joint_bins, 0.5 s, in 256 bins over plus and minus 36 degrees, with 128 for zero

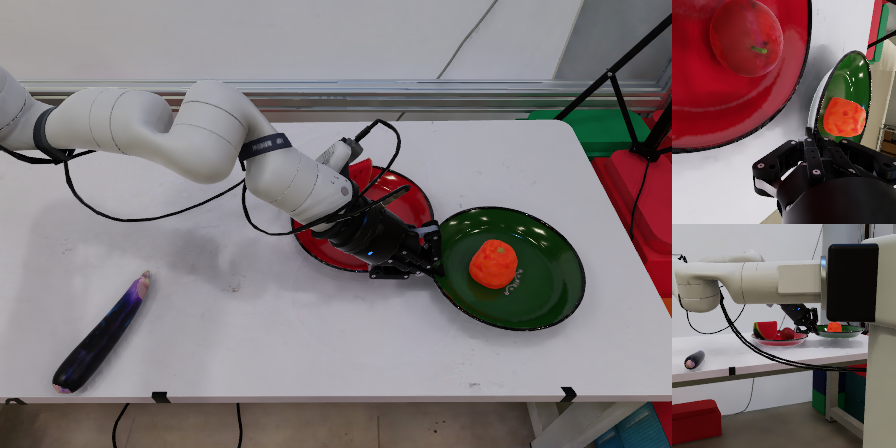R joints -157 -51 1 -117 -96 -53 118, 538 -136 59, 40 -60 -69, 39 -57 72, 6. Camera 131 -217 627, 55 34 -76, 51 -86 -2

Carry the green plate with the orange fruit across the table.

133 140 133 127 136 119 127 0
